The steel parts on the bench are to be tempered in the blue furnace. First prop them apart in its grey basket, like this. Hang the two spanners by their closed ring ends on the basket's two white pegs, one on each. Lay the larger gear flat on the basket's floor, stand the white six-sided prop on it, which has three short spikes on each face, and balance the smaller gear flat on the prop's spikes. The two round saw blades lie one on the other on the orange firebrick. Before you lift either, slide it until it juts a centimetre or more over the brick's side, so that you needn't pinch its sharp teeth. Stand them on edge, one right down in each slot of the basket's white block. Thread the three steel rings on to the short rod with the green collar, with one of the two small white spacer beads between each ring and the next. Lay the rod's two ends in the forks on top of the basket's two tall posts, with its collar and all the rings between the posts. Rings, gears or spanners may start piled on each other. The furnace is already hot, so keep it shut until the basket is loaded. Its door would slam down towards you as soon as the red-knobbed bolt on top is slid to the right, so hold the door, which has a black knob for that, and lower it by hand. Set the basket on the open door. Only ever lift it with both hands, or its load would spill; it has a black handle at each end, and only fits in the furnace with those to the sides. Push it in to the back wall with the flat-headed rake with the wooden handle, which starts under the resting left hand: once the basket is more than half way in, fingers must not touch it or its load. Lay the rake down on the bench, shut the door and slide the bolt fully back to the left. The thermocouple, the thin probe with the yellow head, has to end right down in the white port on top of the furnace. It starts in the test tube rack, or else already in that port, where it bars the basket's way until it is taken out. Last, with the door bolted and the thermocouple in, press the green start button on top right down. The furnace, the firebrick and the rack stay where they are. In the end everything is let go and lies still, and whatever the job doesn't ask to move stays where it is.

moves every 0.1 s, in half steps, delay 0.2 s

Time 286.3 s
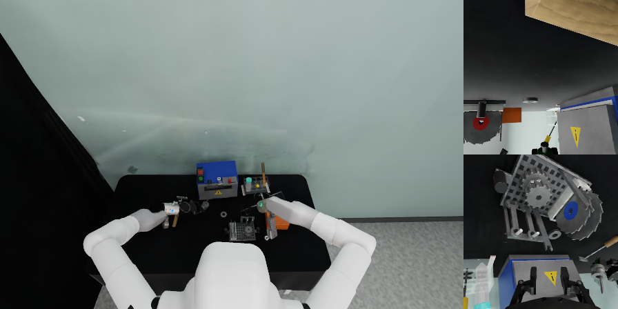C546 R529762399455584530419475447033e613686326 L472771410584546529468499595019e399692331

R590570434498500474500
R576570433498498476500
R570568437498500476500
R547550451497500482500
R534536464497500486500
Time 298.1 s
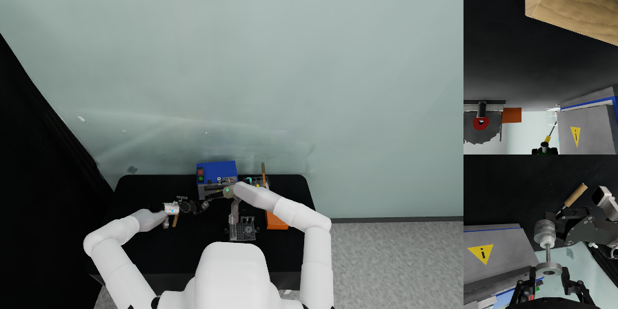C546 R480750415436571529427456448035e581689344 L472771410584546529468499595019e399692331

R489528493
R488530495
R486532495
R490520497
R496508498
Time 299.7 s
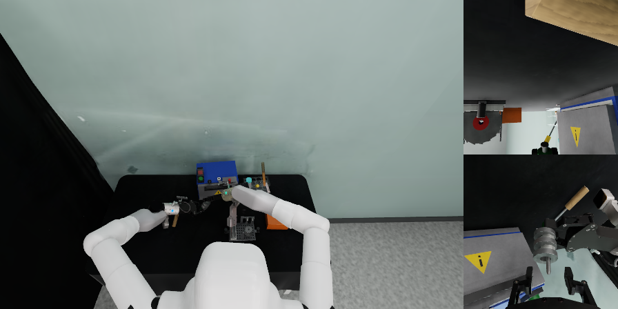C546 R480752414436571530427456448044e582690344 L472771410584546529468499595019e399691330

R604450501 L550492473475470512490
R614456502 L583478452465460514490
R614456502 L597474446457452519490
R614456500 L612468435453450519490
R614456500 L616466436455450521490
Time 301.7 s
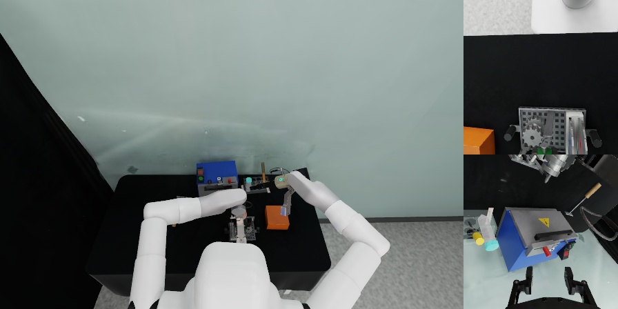C546 R536728414436571531427456448044e615676324 L524768381517599504401517497019e442684351

hold
hold
hold
L500508500
L498514500
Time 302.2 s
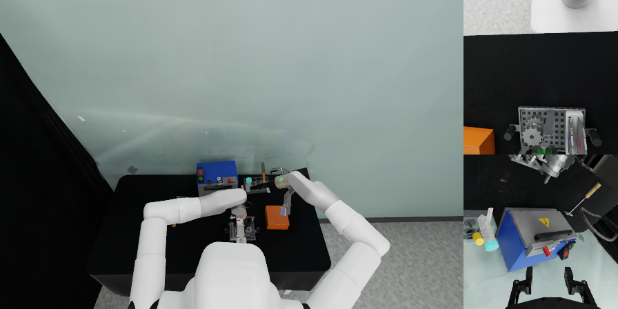C546 R536728414436571531427456448044e615676324 L524768381517599504401517497019e442683351

L499514492
L501512486e502488500
L501512490e506484502
L500510498498500500490
L502510500
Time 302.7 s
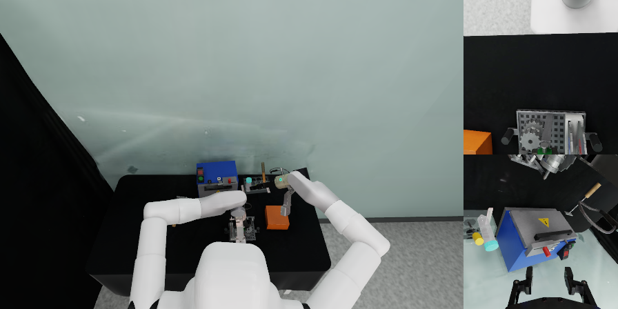C546 R536728414436571531427456448044e615676324 L524771380517599504401517497019e442683351

L502512500
L502510498
L502504498
hold
hold
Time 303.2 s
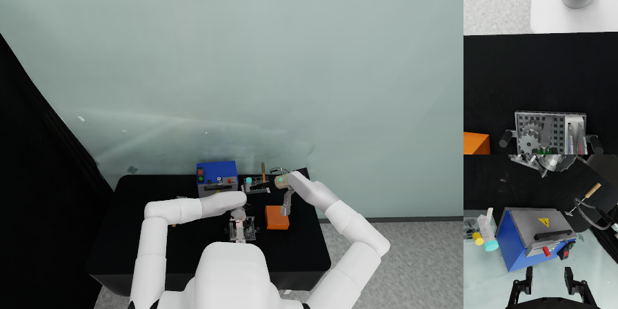C546 R536728414436570531427456448044e615676324 L524773380517599504401517497019e443683351

hold
hold
L502502498498500500514
L500502498498500500509
L500502498498500500508
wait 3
L496476498
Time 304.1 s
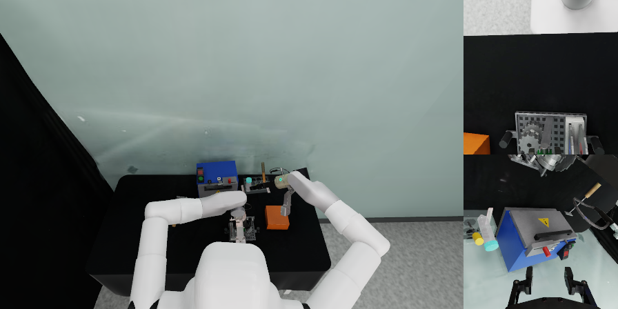C546 R536728414436570531427456448044e615676324 L524773380517599503401517497027e443683351

L492452499
L483430519506498500500
L472426534508498501500
L456420557512496505506e479434491
L445416574516496507506e481426487
R477512518508500493481e485486513 L428436595523494509500
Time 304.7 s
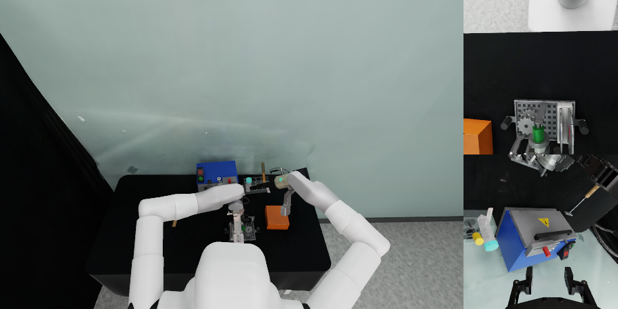C546 R536728414436570531427456448044e615676324 L520762382515599504401516497027e439677350

R456522533517500487481e472488528 L420460601523492511500
R433534545524500476487 L417480604521492511500
R419542555530500472500 L419486604523494511500
R409548552530498474500 L415484604523492511500e494482494
R417548552528500474500 L417478602521492511500e498482496
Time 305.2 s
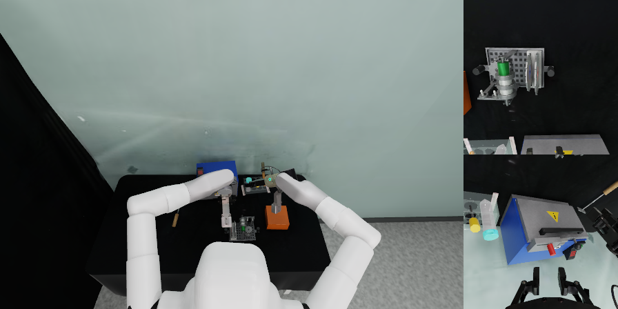C546 R527732423445572542422473444026e608675330 L502749407506597524400508494033e435666348

R437538540521500481500 L420468597521494511500
R448530529515498485500 L433468585519494509500
R479518519507500491500 L450474561514494507500
R494510504 L463480543508496505500
R506504504 L483490521
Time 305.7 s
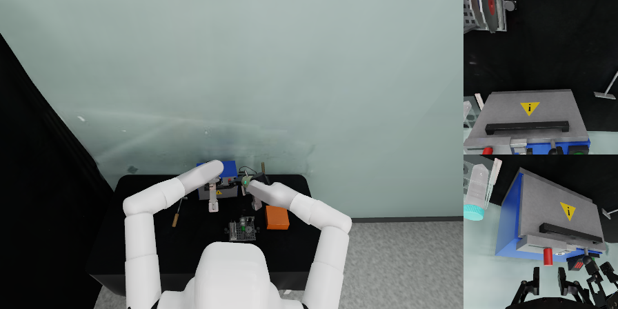C546 R509740433457571556420499440026e593677340 L483743430496592540401501490033e434664347

R504504502 L495496510
R504502502
R504502502
R504502500
hold
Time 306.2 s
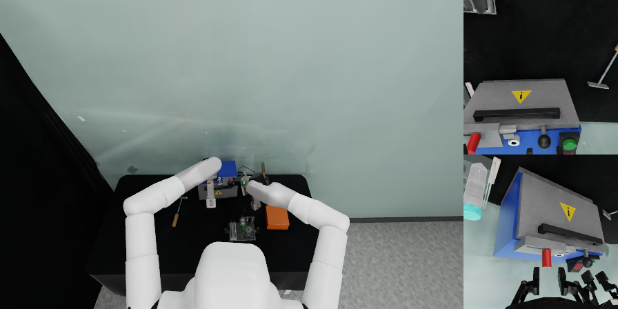C546 R509741434457571556420499440026e591678341 L480741434494591542401499488033e434664347

hold
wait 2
R493514511 L498516506
R485526521 L497532514
R479534523 L495542516
R481532523 L497542516
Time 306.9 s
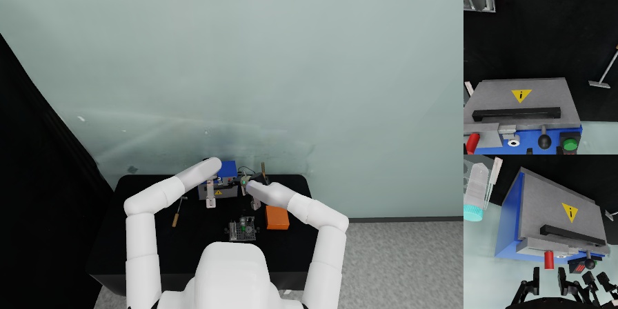C546 R509742435458571557420500440026e590678341 L480743435495590543401499489033e435665348

R489520515 L499526508
R494506504 L500510502
R498500502 L500500502500500498468
L500500500500500498468
L500500500500500500479
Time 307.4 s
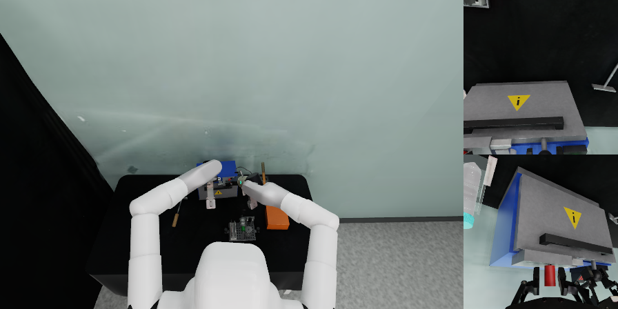C546 R506747439458571556420500440026e585681343 L479749438494590542401499489027e437669349

L500500500500500500480
L500500500500500500480
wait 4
R520500501
R538500503
R553498509
R551496509
R532496506
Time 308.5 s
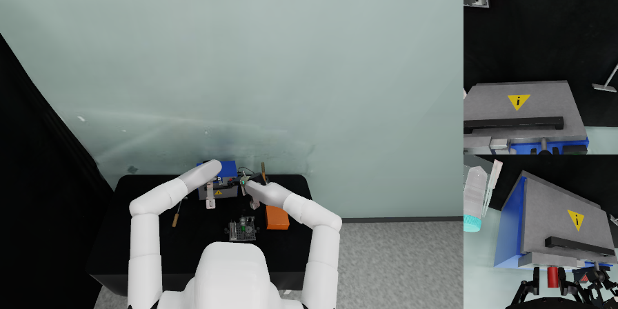C546 R510748439457571556420499440026e587681343 L479749438495590542401499489022e437669349

R514496505
R502496504
R502496502
R502496502
R502496502
R502496502
R502498502
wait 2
R503476492 L504502472
R505452484 L506504445
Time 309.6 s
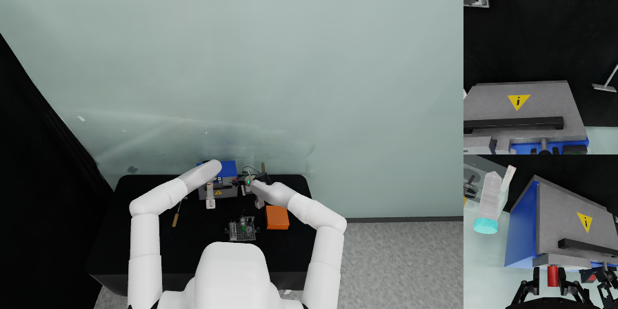C546 R515748440457571556420499440026e591680341 L479749438495590542401499489022e436669349

R511444451 L509516421
R515454421 L510526415
R529496396496496498500 L510538415
R541528387496492498500 L509548417
R551562390494492498500 L509558425
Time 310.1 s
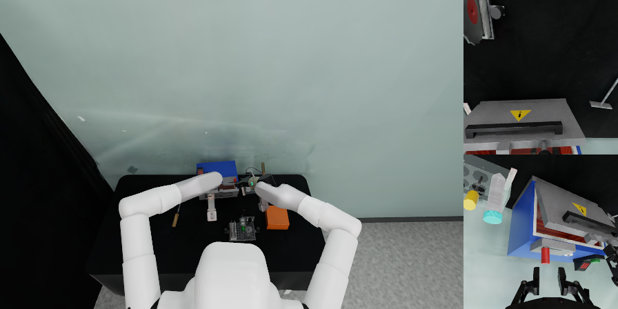C546 R518739431459571557419500441026e599676337 L481752424494590543401499488022e429666347

R555576398494494496500 L507566429
R556590402494496496500 L506574441
R554594406494494498500 L507580447
R554602414492494499500 L503584460
R553608422492496499500 L502590468e507556508
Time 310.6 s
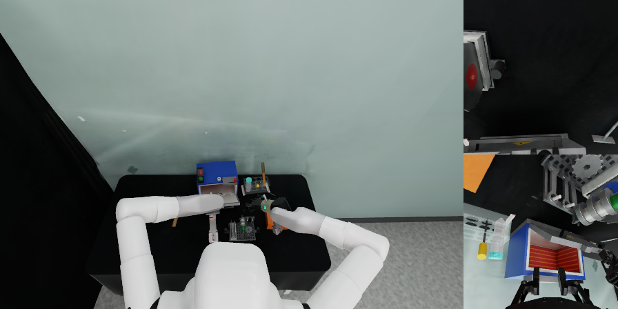C546 R533753405458573554422501437026e618680321 L483769406494590542401499488022e425671346

R550606431494496496500e525538460 L501578482e508554505
R546604437492496497500e518536467 L499566490
R533580452494496500500 L500546496
R526560464 L500534500
R511532479 L500518500
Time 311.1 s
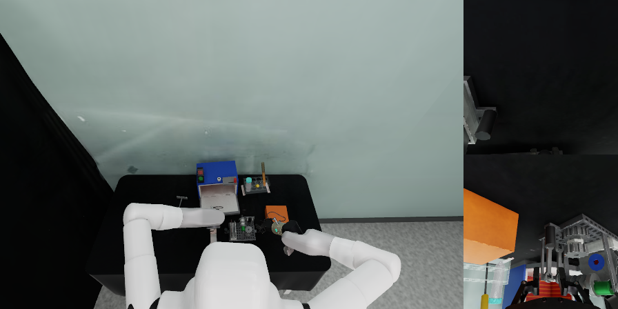C546 R546777389457576550425501434026e625687310 L484787400495590542401499489022e427682348

R501516488 L500506500
R496504496 L500500500500500500514
R498504496 L500500500500500500511
R496502496 L500500500500500500510
R496502496
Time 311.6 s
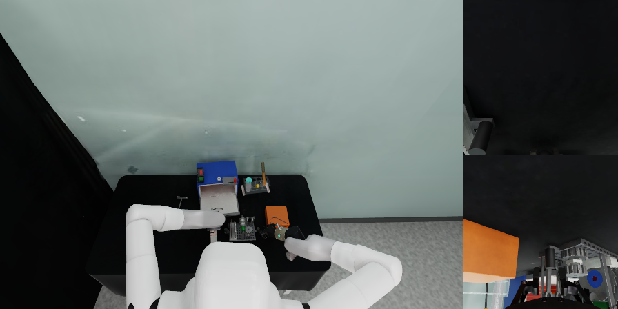C546 R549782386457576549425500434026e626688309 L484790400495590542401499489022e428684348

R496502496
hold
hold
L500472494
L501444486
L513426453506524496500
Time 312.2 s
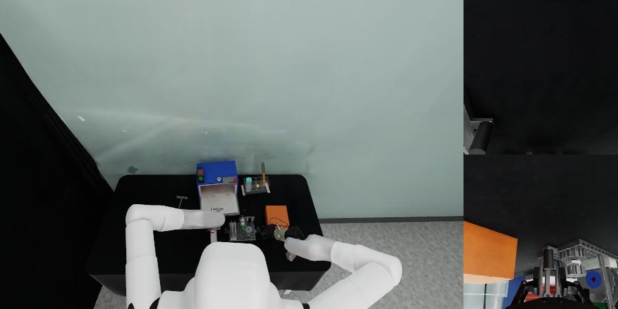C546 R548783386457576548425500433026e626688309 L484790400495591542401499489032e427683348

L523424420512548493500
L526450408514566493495
L531472416516576493495
L526492440516578493500e435500462
L526500466516578493500e439516464
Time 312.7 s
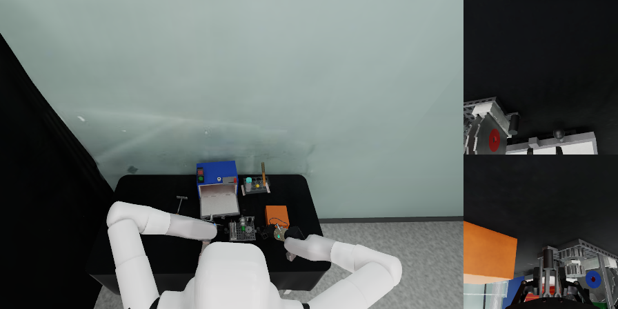C546 R548783386457576548426500433026e626688309 L490775385516586548404503527030e416673343

L520524501514566493500
L518544523512560495500
L508546532510542499500e498540504
L504538530506528500500e496546502
L503520516502512498500
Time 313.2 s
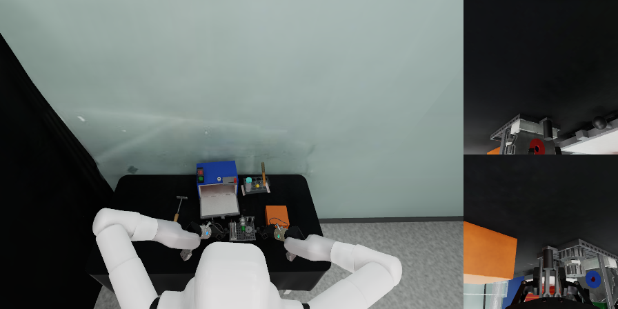C546 R548783386457576548426500433026e626688309 L498779382550578538440500580028e408675338

L497506510
L502500500
hold
hold
hold
